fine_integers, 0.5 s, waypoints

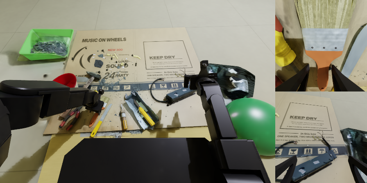R 608 -282 238, 83 -12 -54, -4 -99 17, 99. L 501 286 27, -13 5 -99, -34 -94 -1, 42. Base. Camera 218 25 757, 50 0 -86, 0 -100 -1
60846,-28209,23823,26210,706,14119,9921,50084,28591,2745,-30604,5301,2096,4159,0,0,0

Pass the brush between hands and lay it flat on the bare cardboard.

60844,-28189,23827,26199,691,14137,9921,50018,28195,2366,-30626,5237,2061,1224,0,0,-1
